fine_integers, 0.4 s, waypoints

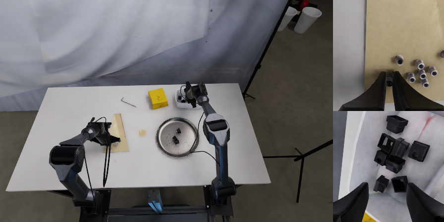R 574 -223 92, 49 7 -87, -84 -23 -50, 45. L 304 275 24, 2 0 -100, -8 -100 0, 7. Camera -117 -44 1026, 53 -3 -85, -6 -100 0
57424,-22323,9170,-21480,16727,-5068,4475,30399,27478,2442,-31361,1261,-284,710

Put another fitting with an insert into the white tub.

50807,-20618,9449,-22295,17470,-3618,4502,30367,27263,2923,-31405,1259,-299,2210
